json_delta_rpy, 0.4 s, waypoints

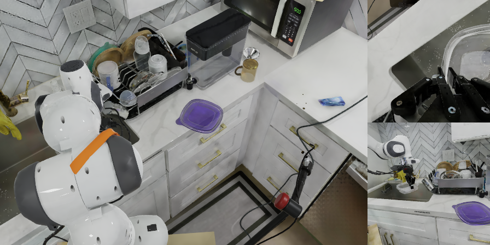R 435 123 84, -1 -2 -100, -1 100 -2, 15. Camera -263 -153 1026, 62 -4 -78, -6 -100 0

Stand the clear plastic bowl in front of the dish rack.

{"arm": {"position": {"x": 11.7, "y": -160.2, "z": 3.6}, "rotation": {"roll": 0.8, "pitch": 0.0, "yaw": 23.2}, "grip": 0.01}}
